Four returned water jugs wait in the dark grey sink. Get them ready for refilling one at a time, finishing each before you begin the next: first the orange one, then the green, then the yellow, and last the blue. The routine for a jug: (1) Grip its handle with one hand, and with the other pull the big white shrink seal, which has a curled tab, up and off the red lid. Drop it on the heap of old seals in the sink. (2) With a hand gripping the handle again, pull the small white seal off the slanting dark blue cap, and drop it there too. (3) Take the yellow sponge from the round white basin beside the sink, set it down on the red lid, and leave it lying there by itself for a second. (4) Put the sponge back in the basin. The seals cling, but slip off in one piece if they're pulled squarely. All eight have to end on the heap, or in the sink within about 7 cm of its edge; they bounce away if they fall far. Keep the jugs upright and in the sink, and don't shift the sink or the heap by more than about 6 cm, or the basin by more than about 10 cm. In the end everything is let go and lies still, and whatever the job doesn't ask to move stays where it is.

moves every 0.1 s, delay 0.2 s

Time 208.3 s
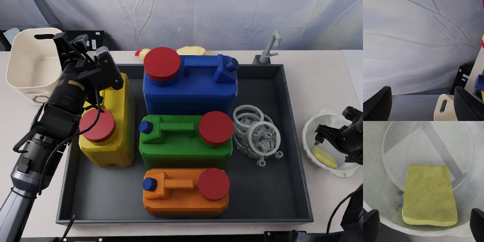C565 R616705320506600506581499442090 L450628353503534594525591467061

R503506498498501502500 L490500501
R503505498498501502500 L493501501
R502504498 L495501501
R501503499 L497502501
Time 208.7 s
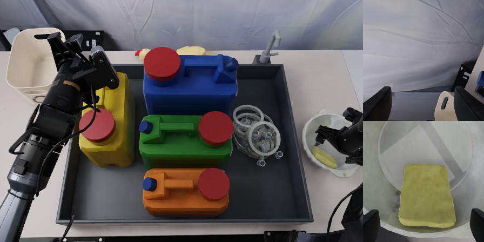C565 R617706319505600505581499442090 L448627353501533594526591468061

R501502499 L497502502
R501502499 L497503502
R501502499 L498503502
L499502501
L499502501
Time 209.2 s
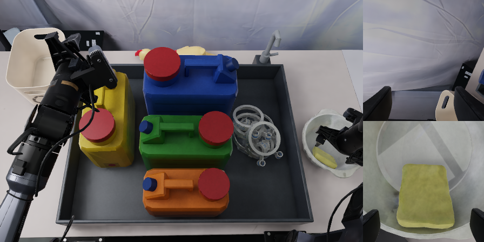C565 R618706319505600504581499441090 L447627353501533595527591468061

L499502501
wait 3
R499508500
R499517499500501501500
R499524499
R499525499500502500500
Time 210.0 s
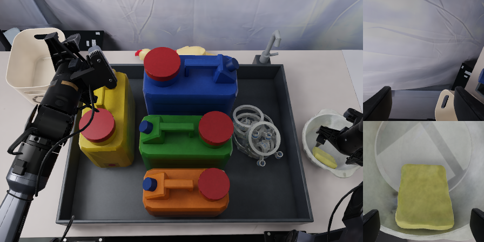C565 R618707319504600504581499441090 L447627353501533594527591468061

R499522500
R500515501
R500513501501502500500
R500512501
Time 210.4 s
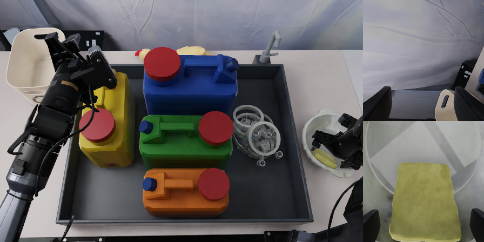C565 R617714318502600502580499441090 L447627353500533594527591468061

R499512501
R499512500
R499511500
R499511500501502500500
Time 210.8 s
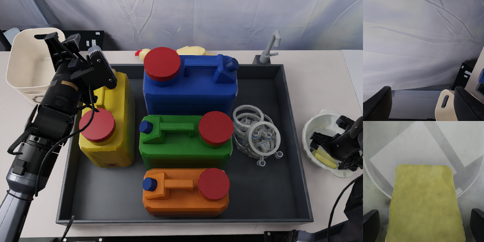C565 R617718318502600502580500440090 L447627353500533594527591468061

R499509500
R499507499
R499505499
R499504499
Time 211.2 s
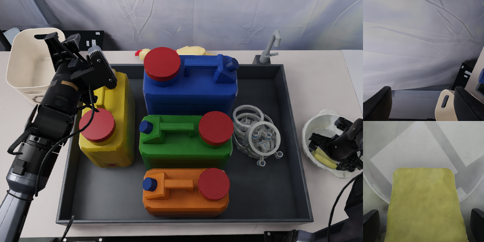C565 R617720318502600503580500440090 L447627353500533594527591468061

R499504499
R499504499
R499503499
hold
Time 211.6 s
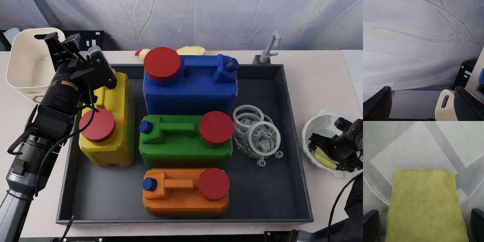C565 R617720318502600503580500439090 L447627353500533594527591468061

hold
hold
hold
R500500500500500500495
